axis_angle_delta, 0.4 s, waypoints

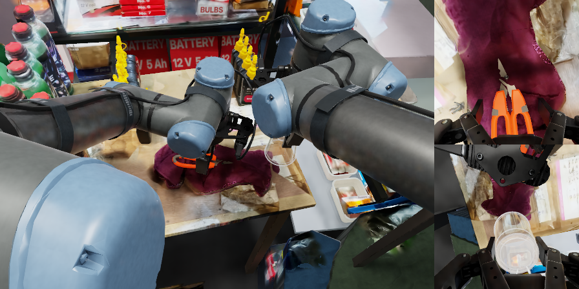R 506 -248 165, 0 0 -100, 100 -9 0, 60. L 532 -74 30, 0 0 -100, -93 36 0, 81. Camera 76 -5 752, 57 -11 -81, -11 -99 6

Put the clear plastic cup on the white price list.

right position: 0.0 0.0 0.0; rotation: 0.03 -0.49 -0.87 0.5
left position: 0.0 0.0 2.0; rotation: -0.03 -0.02 1.00 0.4; gripper: 8.0
